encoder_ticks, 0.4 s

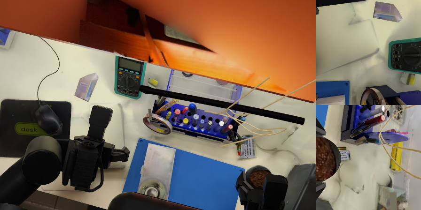R joints 46 -49 7 -143 -50 32 -40, 261 -224 158, 69 6 -72, 14 -99 4, 73. L joints 22 37 -14 -132 89 56 72, 244 192 114, 34 0 -94, 0 -100 0, 107. Camera 163 20 1192, 20 6 -98, 26 -97 0
2575,1491,2132,416,1474,2411,1591,73,2302,2464,1892,541,3065,2683,2864,107

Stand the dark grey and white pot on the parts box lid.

2548,1499,2159,435,1508,2407,1640,59,2302,2464,1892,541,3065,2683,2864,107
